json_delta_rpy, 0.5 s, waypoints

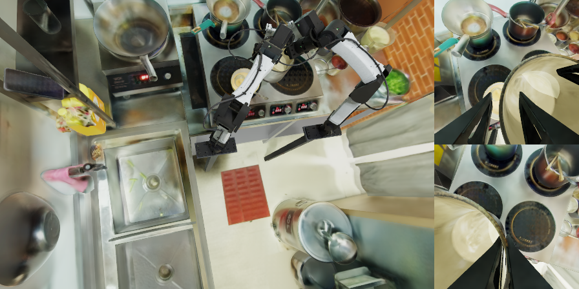R 337 -64 600, 43 14 -89, 34 -94 2, 7. L 331 60 614, 61 -22 -76, -33 -94 0, 45. Camera -212 437 1382, 21 -14 -97, -18 -98 10

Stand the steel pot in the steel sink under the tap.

{"right": {"rotation": {"roll": 0.1, "pitch": 0.1, "yaw": 0.0}, "grip": 0.00}, "left": {"position": {"x": 6.0, "y": -0.8, "z": -16.8}, "rotation": {"roll": 0.7, "pitch": 1.0, "yaw": -1.1}}}
